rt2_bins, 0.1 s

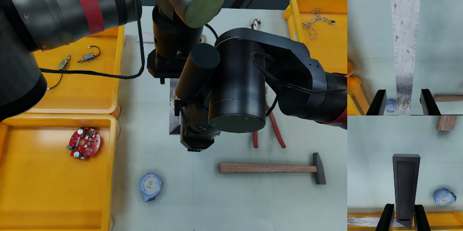R 254 -18 126, -4 15 -99, -100 1 4, 23. L 378 17 133, -14 0 -99, 0 -100 0, 47. Camera 142 34 612, 29 -3 -96, 0 -100 3

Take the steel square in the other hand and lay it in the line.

0 128 128 128 128 128 128 255 126 128 125 126 128 127 37
